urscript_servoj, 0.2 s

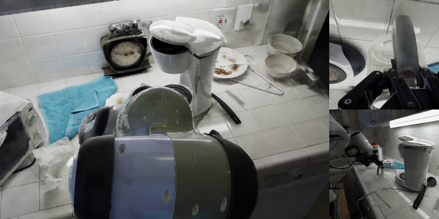R joints 19 -18 -34 -162 11 177 -32, 474 -103 104, 53 5 -85, -10 100 -1, 29. Camera -209 3 908, 65 -21 -73, -31 -95 0
servoj([0.3377, -0.3191, -0.5985, -2.8302, 0.1971, 3.0945, -0.5633])
rq_move(172)

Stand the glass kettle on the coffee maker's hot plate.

servoj([0.3497, -0.3185, -0.6102, -2.8228, 0.2043, 3.0837, -0.5668])
rq_move(255)
